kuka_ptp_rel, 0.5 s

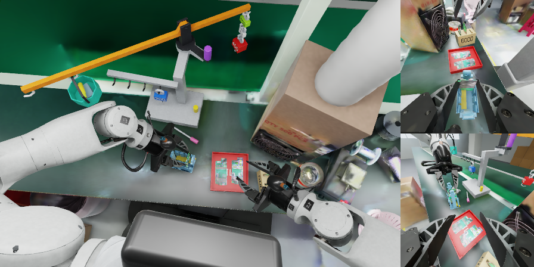R joints -81 -5 19 -126 36 -8 1, 237 -95 157, 40 75 -53, 88 -47 0, 57. L joints 68 -27 -27 -106 -19 7 -46, 249 78 101, -9 -70 -70, -99 10 2, 38. Camera 107 6 907, 27 5 -96, 20 -98 0

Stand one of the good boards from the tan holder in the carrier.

L: PTP_REL {A1 0.24, A2 -0.86, A3 0.39, A4 1.40, A5 0.59, A6 -0.76, A7 0.22}
L: GRIP(0.0)
